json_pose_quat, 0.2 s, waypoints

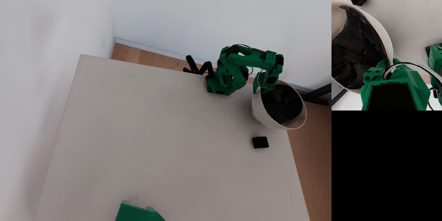R 44 122 93, 12 34 -93, -40 -84 -36, 11. Camera 354 -361 549, -37 22 -90, -3 97 25
{"arm": {"position": [0.044, 0.122, 0.093], "rotation": [0.183, -0.959, 0.215, -0.024], "gripper": 0.011}}

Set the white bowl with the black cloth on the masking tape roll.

{"arm": {"position": [0.043, 0.122, 0.087], "gripper": 0.000}}
